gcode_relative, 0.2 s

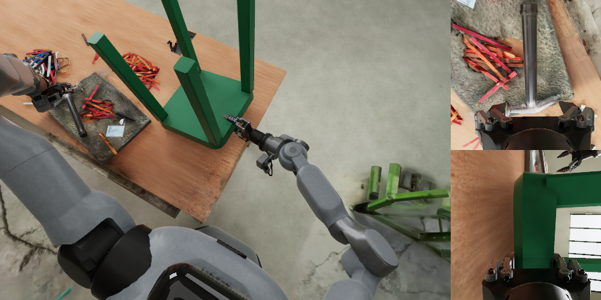R 513 230 818, 15 96 -22, 3 22 98, 52. L 279 823 849, 22 35 -91, -85 53 0, 89. Camera 103 7 1697, 32 18 -93, 48 -88 0

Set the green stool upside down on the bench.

T1 G91 G1 X-0.1 Y0.2 Z-2.1 A0.2 B0.0 C-0.1 S19.8
T2 G91 G1 X0.0 Y0.0 Z0.0 A0.0 B0.0 C0.0 S89.8
